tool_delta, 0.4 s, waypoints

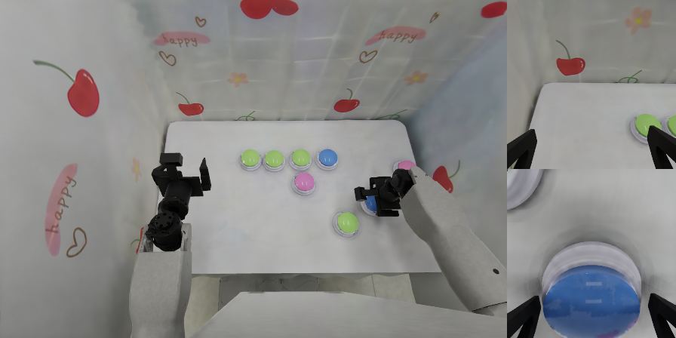R 424 868 248, 0 100 0, 0 0 100, 89. L -185 606 281, 0 39 92, 100 -1 1, 89. Base. Head 0 66. Camera 901, -1 92 40, 100 1 0

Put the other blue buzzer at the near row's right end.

R500499503500500500470 L500500500500500500499
